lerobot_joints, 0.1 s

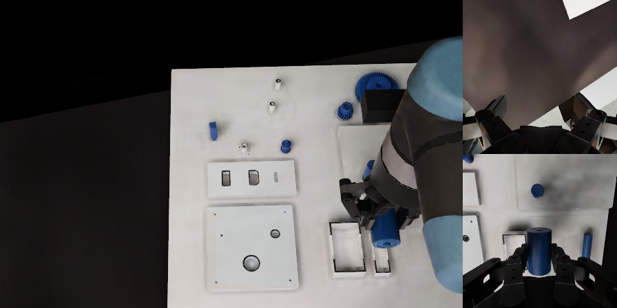R joints -197 -90 133 -133 -90 1, 409 -234 75, 0 0 -100, -30 -95 0, 31. L joints -205 -117 115 -88 -91 17, 323 246 308, -1 -2 -100, -66 -75 2, 85. Camera 186 35 789, 45 -15 -88, -32 -95 0
{"right_j1.pos": -196.8, "right_j2.pos": -90.2, "right_j3.pos": 133.0, "right_j4.pos": -132.8, "right_j5.pos": -90.0, "right_j6.pos": 0.6, "right_grip.pos": 36, "left_j1.pos": -204.5, "left_j2.pos": -117.3, "left_j3.pos": 115.3, "left_j4.pos": -88.0, "left_j5.pos": -91.0, "left_j6.pos": 16.9, "left_grip.pos": 100}

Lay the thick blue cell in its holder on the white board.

{"right_j1.pos": -190.6, "right_j2.pos": -89.5, "right_j3.pos": 133.7, "right_j4.pos": -134.3, "right_j5.pos": -90.0, "right_j6.pos": 6.3, "right_grip.pos": 0, "left_j1.pos": -204.5, "left_j2.pos": -117.3, "left_j3.pos": 115.3, "left_j4.pos": -88.0, "left_j5.pos": -91.0, "left_j6.pos": 16.9, "left_grip.pos": 100}
